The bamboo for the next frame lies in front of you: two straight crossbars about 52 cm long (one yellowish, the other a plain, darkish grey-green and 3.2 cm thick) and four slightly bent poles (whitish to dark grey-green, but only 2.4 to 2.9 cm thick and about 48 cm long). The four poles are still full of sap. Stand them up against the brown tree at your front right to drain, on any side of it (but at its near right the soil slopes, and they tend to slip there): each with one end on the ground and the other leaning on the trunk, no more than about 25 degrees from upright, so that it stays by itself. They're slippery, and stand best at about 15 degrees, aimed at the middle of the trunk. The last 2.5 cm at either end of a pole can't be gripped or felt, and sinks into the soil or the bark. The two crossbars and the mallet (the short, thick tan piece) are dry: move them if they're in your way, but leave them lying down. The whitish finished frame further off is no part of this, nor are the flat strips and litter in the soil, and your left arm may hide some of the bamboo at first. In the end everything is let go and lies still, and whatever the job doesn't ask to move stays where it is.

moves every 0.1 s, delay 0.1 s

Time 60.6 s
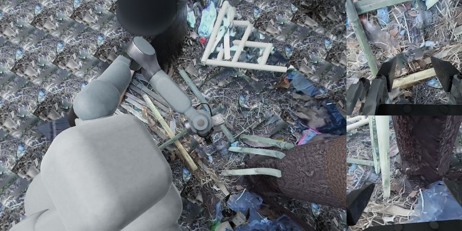C576 R577787219553557563575502434102e481694120 L542797291520598494538487408053e462709357

L482511527498493514500
L489508525499494509500
L490508526500494509500e504486508
L485508522499494511500e508484508
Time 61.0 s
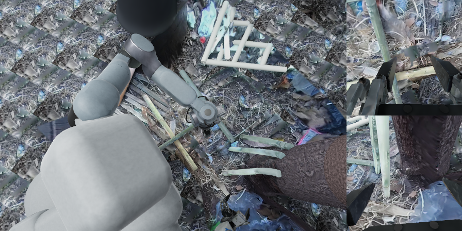C576 R577787219553557563575502434102e481694120 L535801298503600491547490412053e462706359

L489508527500494510500
L493506517500496506500
L494505513500497505500
L492504511500497506500e507488505
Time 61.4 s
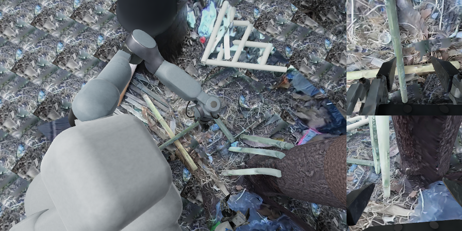C576 R577787219553557563575502434102e481694120 L531804305493599490552495415053e464702361

L494504513500497505500e508486505
L496503512500498504500
L495503509500498503500
L496503508500498503500
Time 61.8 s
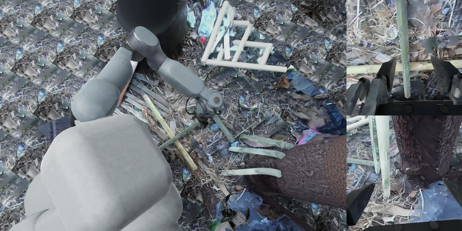C576 R577787219553557563575502434102e481694120 L529805308488599489555498416053e466700362

L495503507500498503500
L496503509500498503500e505492502
L496502506500499503500e506491503
L499501506
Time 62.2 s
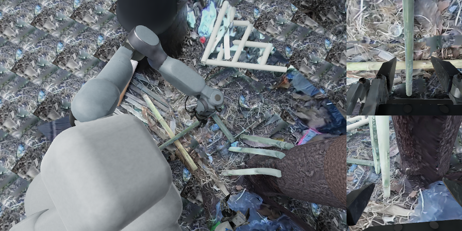C576 R577787219553557563575502434102e481694120 L527806311484598488557499418053e466698362

hold
hold
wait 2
L500515499
L501530499
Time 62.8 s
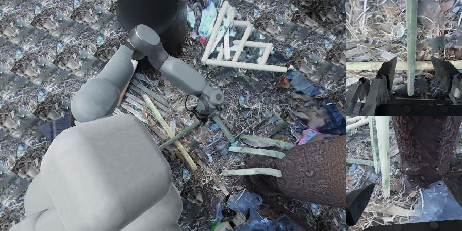C576 R577787219553557563575502434102e481694120 L528808311484598489557500418053e468699362

L497538499
L497535500
L498530500501500500500
L498525500
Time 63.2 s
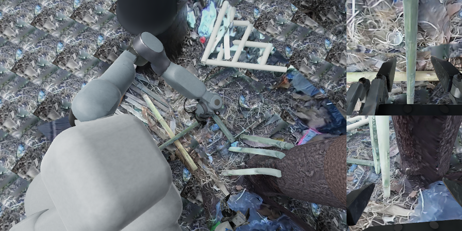C576 R577787219553557563575502434102e481694120 L527820311483598489557500418053e469703358

L498515500
L498512501
L500512501
L498512500
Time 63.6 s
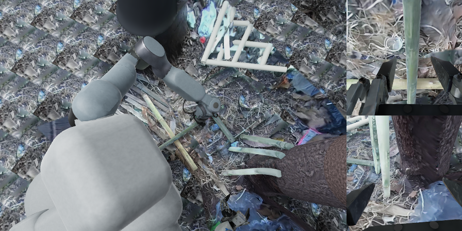C576 R577787219553557563575502434102e481694120 L527826311484598489557500418053e470706356

L499510500
L499508500e506497500
L499508500e507496500
L500508502
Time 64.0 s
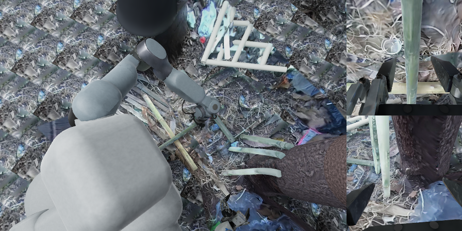C576 R577787219553557563575502434102e481694120 L527830310483598489557500418053e472707355

L500508501
L500506501
L499503500500500500460
L500501500500500499460
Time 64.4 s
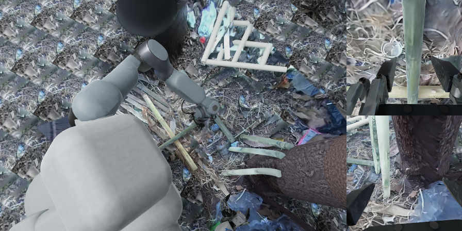C576 R577787219553557563575502434102e481694120 L527832311483598489557501418048e473707354

L500500500500500499460
L498500500500500500476e502496501
L499501501500500500477e503496501
L499501501500500500477
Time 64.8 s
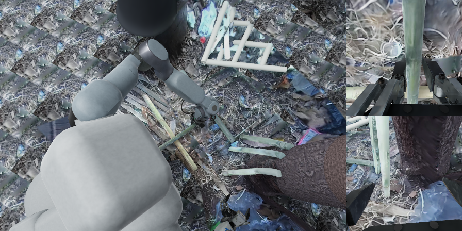C576 R577787219553557563575502434102e481694120 L527832311484598489557500418024e473706355

L500500500500500500477
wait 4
L500489500
L501477499
L508464496500504494490
